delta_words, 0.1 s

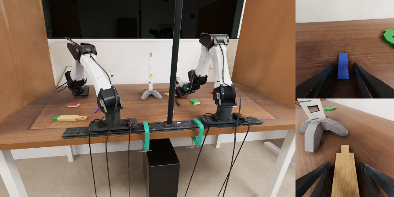R 179 365 1047, -75 50 43, 50 0 87, 73. L -455 366 1065, -4 52 85, 100 0 5, 49. Camera 378, 0 36 93, 100 0 0

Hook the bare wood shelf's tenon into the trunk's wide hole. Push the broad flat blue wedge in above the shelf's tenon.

R close 4 L close 4
